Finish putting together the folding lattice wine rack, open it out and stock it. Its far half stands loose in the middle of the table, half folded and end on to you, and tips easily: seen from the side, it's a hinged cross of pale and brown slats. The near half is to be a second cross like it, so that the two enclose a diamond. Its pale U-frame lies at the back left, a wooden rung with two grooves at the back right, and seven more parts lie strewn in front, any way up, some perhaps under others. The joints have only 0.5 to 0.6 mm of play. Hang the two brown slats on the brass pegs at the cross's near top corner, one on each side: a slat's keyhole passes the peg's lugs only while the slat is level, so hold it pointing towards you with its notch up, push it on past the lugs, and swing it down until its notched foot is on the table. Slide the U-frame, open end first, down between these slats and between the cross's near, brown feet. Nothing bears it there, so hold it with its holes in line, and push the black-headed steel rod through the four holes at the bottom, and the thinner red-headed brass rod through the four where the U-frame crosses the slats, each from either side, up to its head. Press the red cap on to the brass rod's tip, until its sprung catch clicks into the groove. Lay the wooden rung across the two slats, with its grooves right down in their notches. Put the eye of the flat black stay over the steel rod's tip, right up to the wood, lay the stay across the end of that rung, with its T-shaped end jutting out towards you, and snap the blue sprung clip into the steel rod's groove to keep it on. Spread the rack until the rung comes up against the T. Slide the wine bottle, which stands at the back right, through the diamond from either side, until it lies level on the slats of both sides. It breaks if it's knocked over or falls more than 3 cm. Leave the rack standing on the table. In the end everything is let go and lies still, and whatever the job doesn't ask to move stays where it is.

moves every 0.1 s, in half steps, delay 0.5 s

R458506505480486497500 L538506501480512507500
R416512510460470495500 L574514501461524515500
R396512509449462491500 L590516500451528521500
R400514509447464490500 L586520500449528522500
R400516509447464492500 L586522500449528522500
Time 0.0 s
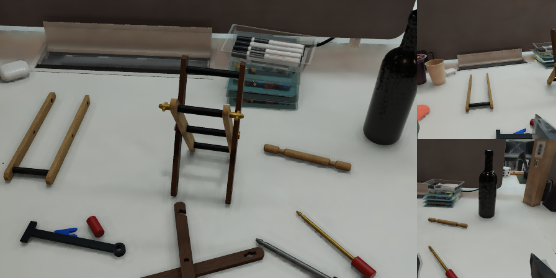C544 R574613318506498600600496494088 L428614331518499598598501482088

R398516507447464492500 L588520498449528522500
R406514504451466493500 L580516496455524519500
R412512502456468495500 L568514495461522515500
R448508498474480498500 L536510496476512508500
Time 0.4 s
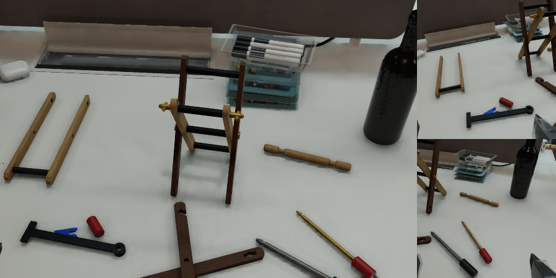C544 R558615320486524596599493516088 L442616330534525591593503464088

R479502493490492501500 L514504495490506503500
R498500494
R496496498 L502496500
R496494498 L502496500
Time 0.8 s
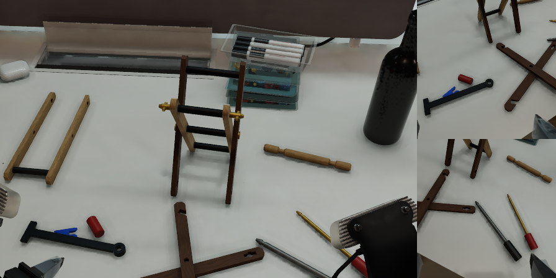C544 R542618322471553580593495537088 L457619329543554573585502448088

R498494500 L502496500
R498496500
hold
hold
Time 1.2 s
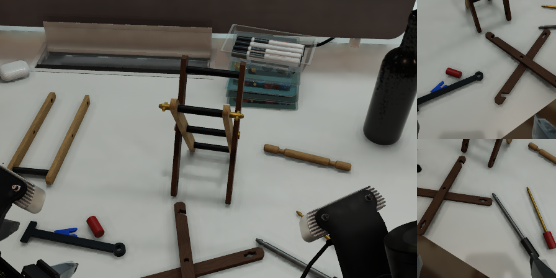C544 R535620322466562571589498545088 L460621329543563565583500444088

hold
hold
hold
R486512505498476474492
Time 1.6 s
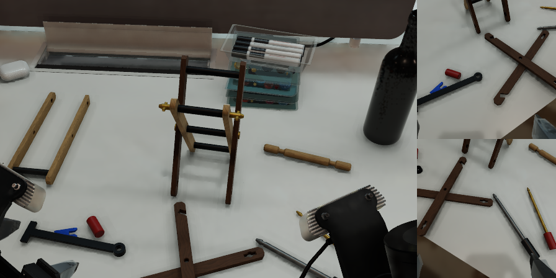C544 R535619322466562571589499545088 L461620329544563564583500444088

R475524510498452446492
R467532510497436434489
R468534508497428432492
R468534508497424434489
R468534506496420438492
R470536506494416442489
R470536504494414446493
R470536502493412450489
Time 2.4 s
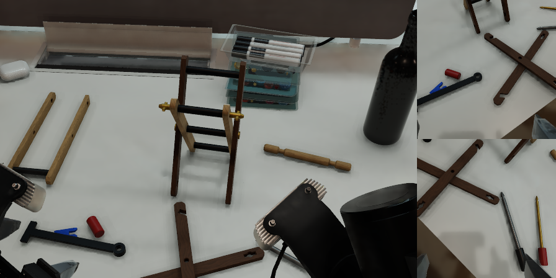C544 R531622324467572561574480564077 L461620329544563564583500444088

R470534502489410453492
R472534502487408459488
R474534500483406463492
R474534498482404467489
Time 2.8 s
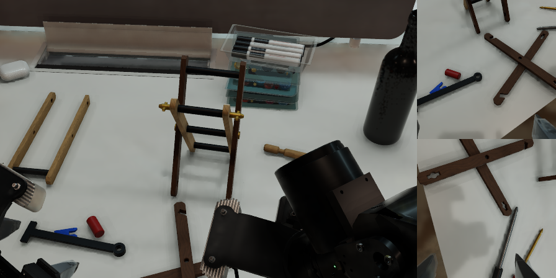C544 R523628328472587541517463591061 L461620329544563564583500444088

R472534496480404469492
R474534494476402476494
R476532494473402480500
R479532493471402484500
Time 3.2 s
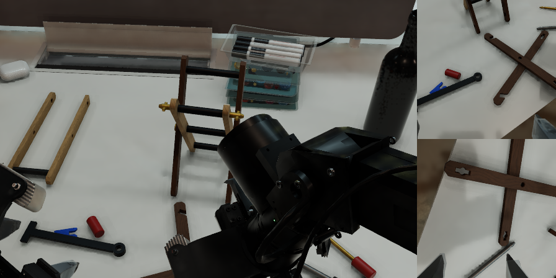C544 R516633331479595524464470588049 L461620329544563564583500444088

R479530489469404486500
R485524487471420492500
R493518484474436494500
R501508484482462495500
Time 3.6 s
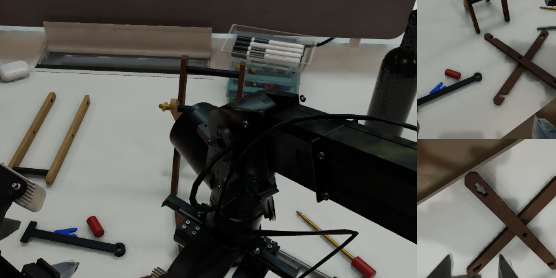C544 R508639334490599501413491548037 L461620329544563564583500444088

R507502483488482497500
R509498483492494497500
R509498487494498496500
R509500487494498496500
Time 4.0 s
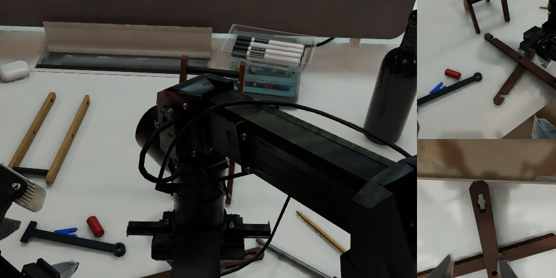C544 R502645336500599483400499497036 L461620329544563564583500444088

R507500487494498496500
R505502492
R504502494
hold
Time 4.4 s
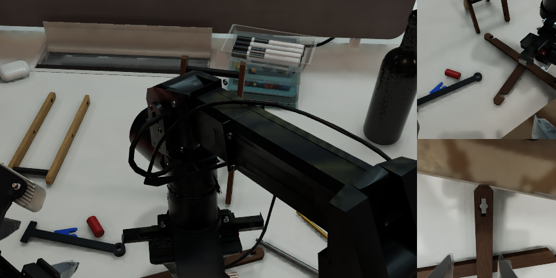C544 R501645335502598479401499486036 L461620329544563564583500444088

hold
hold
hold
R489518513
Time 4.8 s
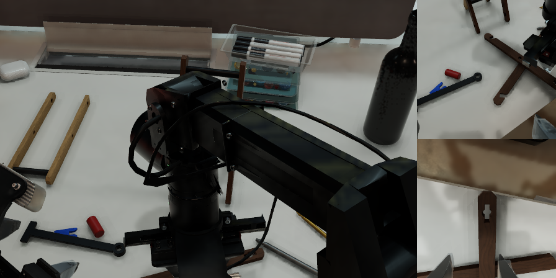C544 R502646334504597477401500485036 L461620329544563564583500444088

R476536528
R478544526
R487538513
R491528509
R493526509
R496516504
R496508502
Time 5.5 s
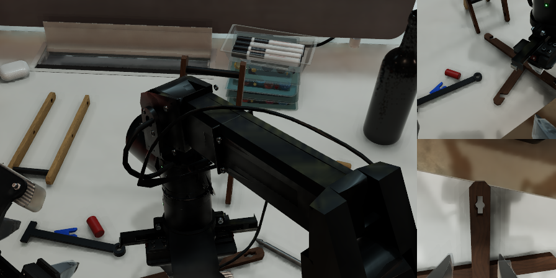C544 R500650336504597476401501485036 L461620329544563564583500444088

R496502502
R496502502
R498502502502502502464
R498502504502502502464
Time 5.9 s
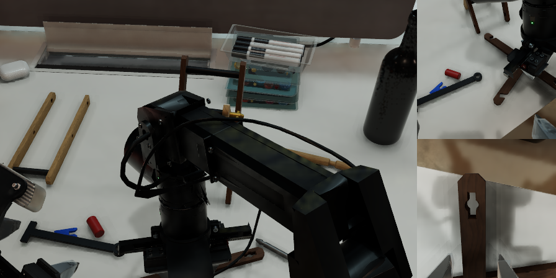C544 R499655337504597476401501485036 L461620329544563564583500444088

R498498504502500502478
R498496504502500502483
R498496504502500502483
R498496502502500500483
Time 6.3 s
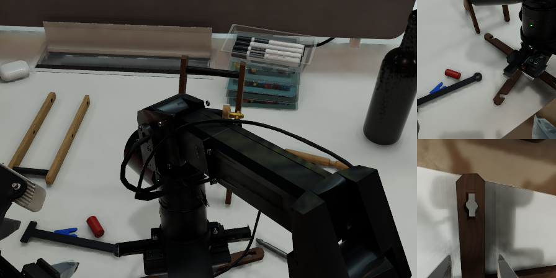C544 R499656337505597476401501485029 L461620329544563564583500444088

R506476494
R511456487
R526442468
R539440453
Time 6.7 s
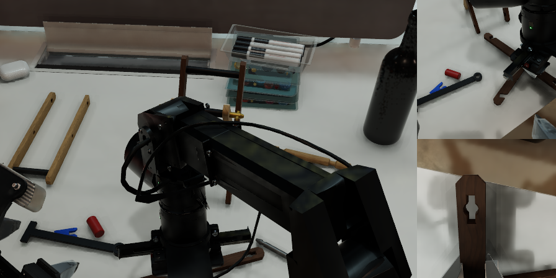C544 R499657337504597476401501485018 L461620329544563564583500444088

R528464466
R511488487
R504506496
R502508498
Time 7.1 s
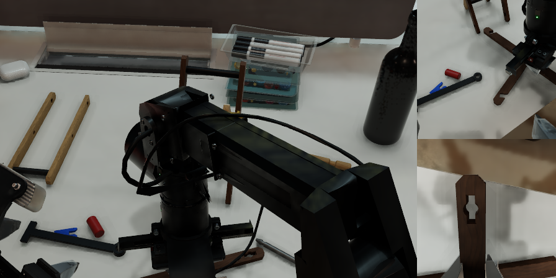C544 R499653337503597477401500485018 L461620329544563564583500444088

R502508498
R502506498
R502506498
R502506500
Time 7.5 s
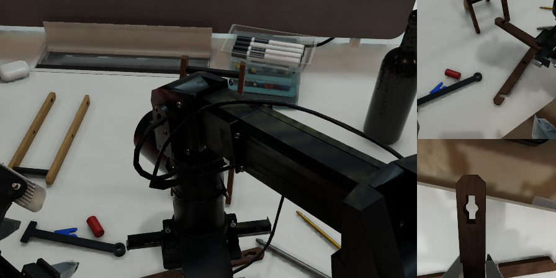C544 R503644332503597478401500485018 L461620329544563564583500444088

R502504500
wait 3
R503492508502526506490
R507484514507552512490
R505474520507570518490
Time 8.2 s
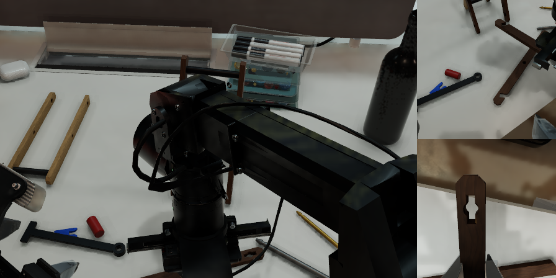C544 R503645331504597477401501485018 L461620329544563564583500444088

R502468526509574521490
R498472522506572522490
R498474522504572524490
R498472524500572526490
R498470526498572528490
R498468526496572530490
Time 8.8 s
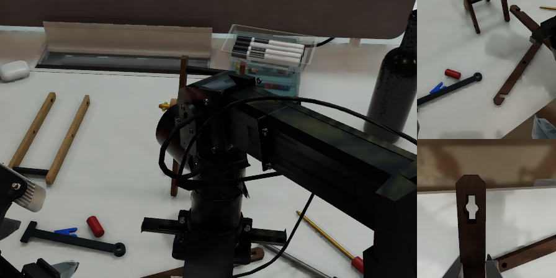C544 R506643333493598481401496515018 L461620329544563564583500444088

R498468526494570530490
R498466528492568533490
R498466528490568535490
R500464526487566539490
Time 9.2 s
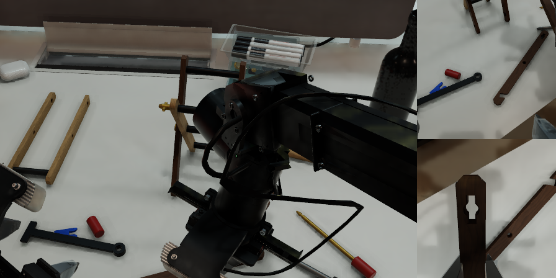C544 R508640336477597488415487552018 L461620329544563564583500444088

R498462528485564541490
R498462528483562543490
R498460530483560543490
R500458530479556546490
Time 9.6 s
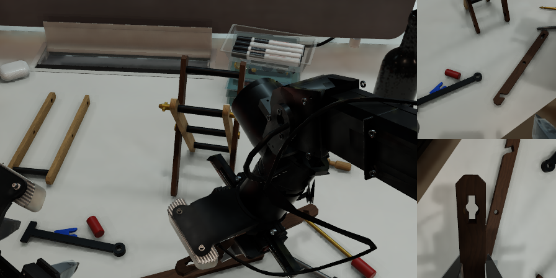C544 R510635341459591501454478586018 L461620329544563564583500444088

R500456530479554548490
R502456528476552552490
R502454530476550552490
R502452532474546554490 L463482511498502502491
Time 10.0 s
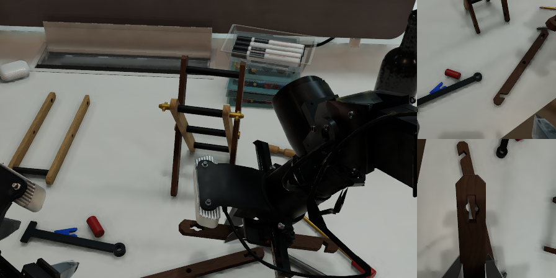C544 R513632345443582512497483599018 L461620329544563564583500444088

R502450530472542556490 L423462523498504504491
R504448530470538558490 L439470540493518513487
R506446530468534558490 L473492548487534521491
R506446530468530558490 L533526544484540523487
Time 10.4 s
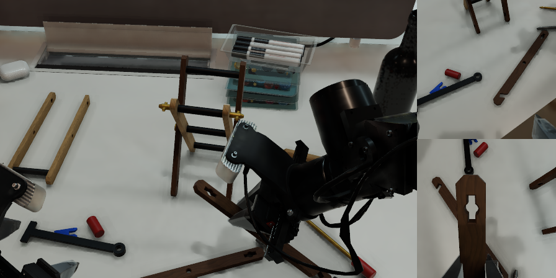C544 R515628349431568524535503594018 L461620329544563564583500444088

R508444528466526558490 L577542535485538521491
R510444527464520559490 L598550529485534521486
R510446529462516561490 L593548536488530523490
R512450527458512559490 L593548534488530523487
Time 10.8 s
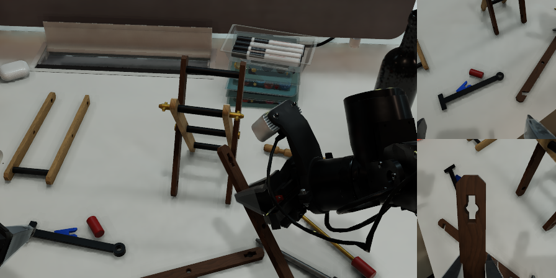C544 R517623353421551534555535576018 L450614336543566561581501441074

R512448527456508557490 L592552526488530523491
R514444527454502555490 L595554511486530523487
R516444525454496553490 L594554504486530523490
R516446525455492547490 L594554494486530523494
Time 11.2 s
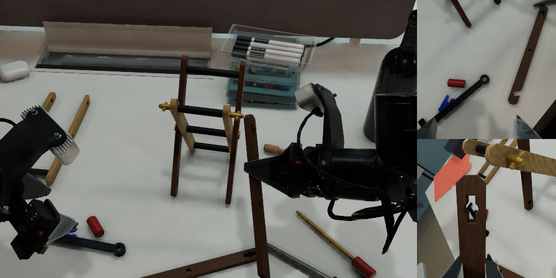C544 R519617358415534540551565555018 L461621343546578543566503425059

R514446523459490541490 L591554488484530523500
R509460511476492526490 L593552484489522517500
R504474502493496511490 L591554484493512511500
R500484498 L553532488496504506500
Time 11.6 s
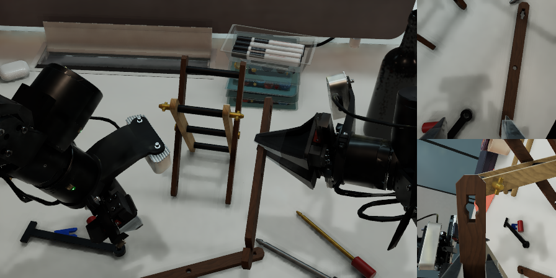C544 R522612363410515540527593526018 L480630349542587527549503413042

R500486498506498502490 L516510495
R500486498508498501490 L494496502
R500486498508498499490 L492498505
R500490500506500500490 L494500500
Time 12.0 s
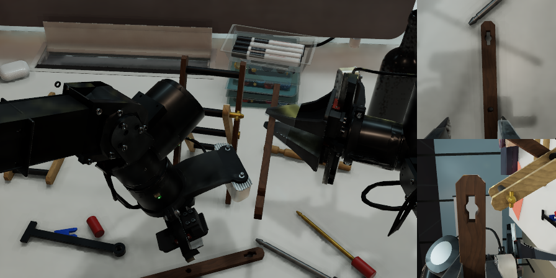C544 R524606367407502536501600498018 L500640348534593512532500405037

R500494500 L496500498
R500494500
R500496500
hold
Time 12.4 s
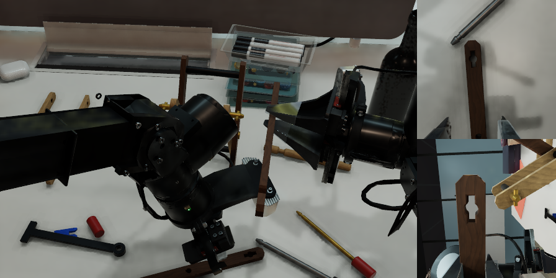C544 R524605367407500536499600497018 L508645347533594509529500404037

hold
L500526502
L500556502
L500562504
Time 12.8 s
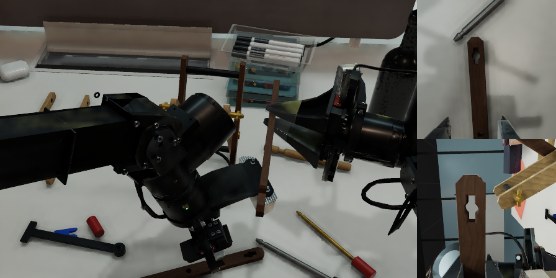C544 R524604367406500535500600499018 L507645347532594510530500405037

L502556506
L505538508
L505532508
L500522504
L500512504
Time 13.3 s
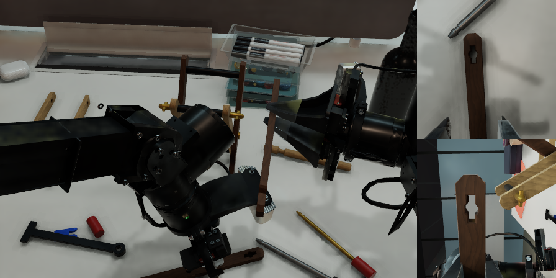C544 R524604367406500535500600500018 L506650347532594509530499405037

L500506502
L500504502
L500504502500502500464
L500504502500502500464
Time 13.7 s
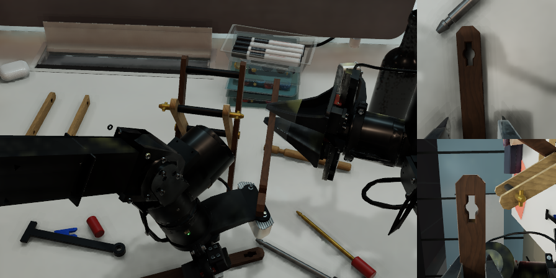C544 R524604367406500535500600500018 L507657347532594510530500405037

L500504502500500500479
L500504502500500498484
L500504502500500498484
L502502500500502498484
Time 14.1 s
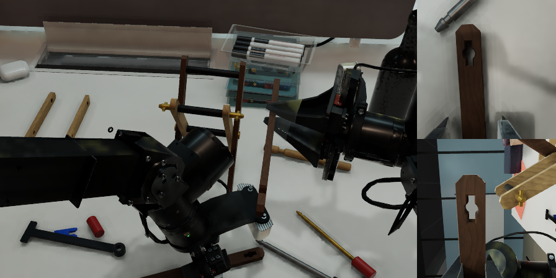C544 R524603367406500535500600500018 L507658347532594510530500405037

L502486500
L502468500
L500444498
L500424496
L500442496
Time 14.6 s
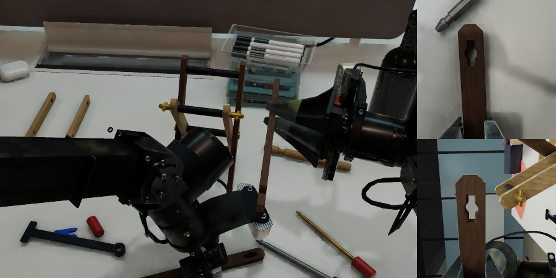C544 R524603367406500535500600500018 L507658347532594510530499405018

L498472494
L497494492
L498496494
L500494494
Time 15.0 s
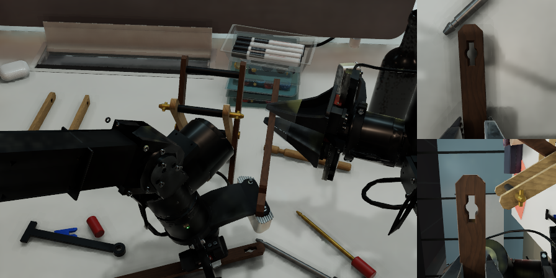C544 R524604367406500535500600500018 L507653348532594509530499405018

L500494494
L500494496
L500496496
L502496498
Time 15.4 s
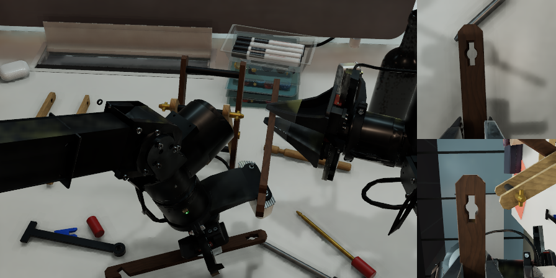C544 R524604367406500535500600500018 L507648348532594510530500405018

hold
hold
hold
hold
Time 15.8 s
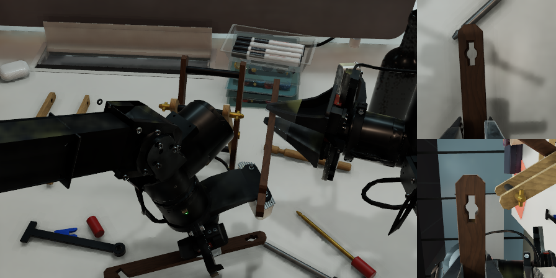C544 R524604367406500535500600500018 L507648348532594509530499404018

R534510494 L488496503489486483490
R567520489 L478494502475474464490
R526550496 L473486510467466452490
R464574504 L473478516466462448490
R430564505 L477470514466464448490
R443534510 L479464513466466448490
R475508512 L473458520465466450490
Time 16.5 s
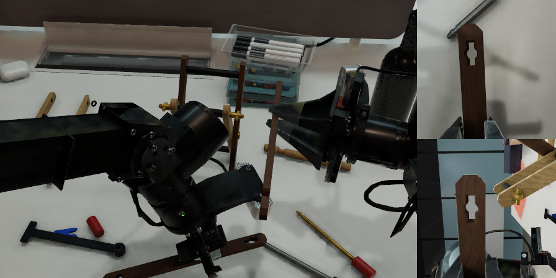C544 R527605366407500536500600500018 L506647346538592506533493406018

R493504509 L467456522463466450490
R502504506 L464450527460466449490
R502504504 L462446531460468449490
R502504504 L458440535460470449490
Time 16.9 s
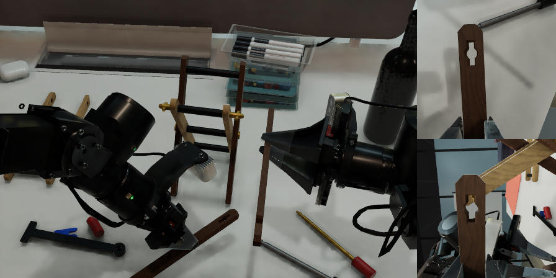C544 R523615366406500534500600498018 L499645348560580500547465419018

R502504504 L455438539460472449490
R502502504 L451436545458476449490
L447434550458478449490
L454434557458482447490
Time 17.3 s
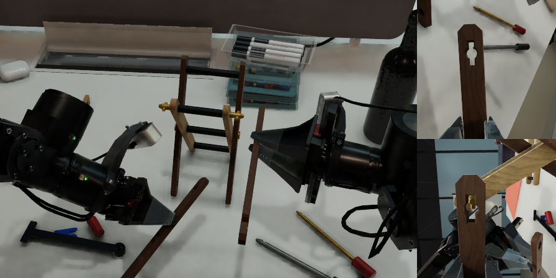C544 R520615367406500535500600500018 L492636352584555501547430446018

L462438563456484447490
L493452543471490462490
L523464516484496477490
L524482502493498488490
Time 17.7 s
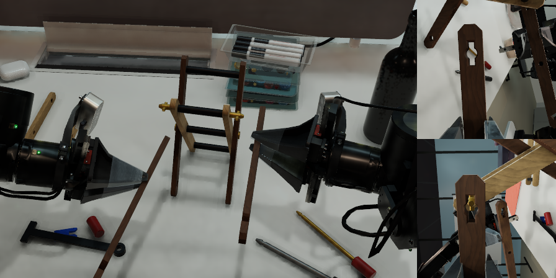C544 R520616367406500535500600500018 L485626359595531508532409472018

L508498505496496494490
L497504508
L497506508
L498506506
